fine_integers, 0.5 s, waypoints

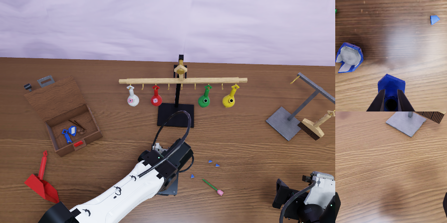R 203 -299 184, 76 -15 -63, -20 -98 0, 96. L 222 71 79, 7 1 -100, -7 -100 -2, 14. Camera 66 59 849, 47 -1 -88, 1 -100 2
20288,-29906,18402,27465,-2772,13161,9571,22232,7140,7930,-31245,1130,-1080,1410

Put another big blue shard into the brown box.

20287,-29905,18398,27490,-2789,13137,9570,35209,23552,10333,-29669,-3892,-5273,0
